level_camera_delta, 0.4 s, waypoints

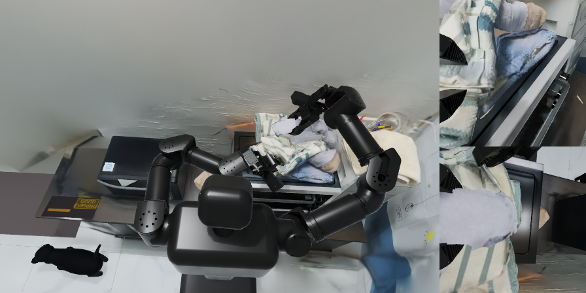R 330 859 626, -42 91 -3, -6 1 100, 44. L 287 975 497, 61 72 32, -64 69 -33, 31. Camera 1421, 2 85 52, 100 -2 0

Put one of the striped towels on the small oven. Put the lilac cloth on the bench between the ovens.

R499499500500500500456 L485459506500500500469
